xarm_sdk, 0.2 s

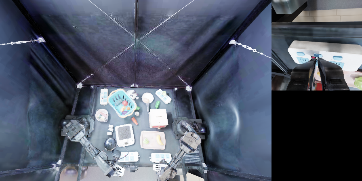R -271 -251 45, 42 -22 -88, 11 97 -20, 0. L -325 121 185, -6 -7 -100, 24 97 -8, 62. Camera -223 3 1253, 44 -1 -90, 2 -100 2
right.set_servo_cartesian([-270.8, -250.5, 45.2, -167.5, 25.6, 179.3])
right.set_gripper_position(0)
left.set_servo_cartesian([-324.9, 121.1, 185.3, -175.3, -2.2, 166.2])
left.set_gripper_position(842)

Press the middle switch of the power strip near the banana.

right.set_servo_cartesian([-270.1, -251.7, 38.9, -167.2, 26.0, 179.4])
left.set_servo_cartesian([-325.0, 121.0, 185.4, -175.2, -2.3, 166.1])
left.set_gripper_position(850)
